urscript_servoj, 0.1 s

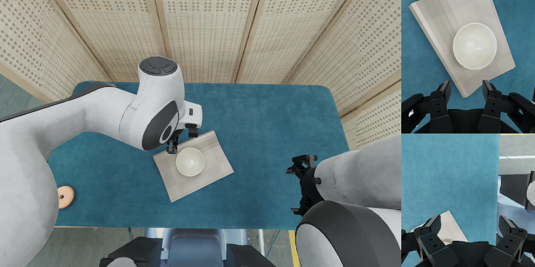R joints 0 -41 1 -154 0 112 44, 325 -249 306, -2 0 -100, -100 -1 2, 85. L joints -6 3 -13 -129 0 125 23, 469 89 196, -12 3 -99, -99 -6 12, 47. Camera 285 -9 759, 37 2 -93, 7 -100 1
servoj([-0.0056, -0.7100, 0.0108, -2.6847, 0.0072, 1.9558, 0.7763]) # right
rq_move(0) # right
servoj([-0.1073, 0.0598, -0.2204, -2.2489, -0.0003, 2.1800, 0.4039]) # left
rq_move(113) # left

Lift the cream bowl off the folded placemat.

servoj([-0.1432, 0.2334, -0.2288, -2.1038, 0.0504, 2.1684, 0.3124]) # left
rq_move(126) # left
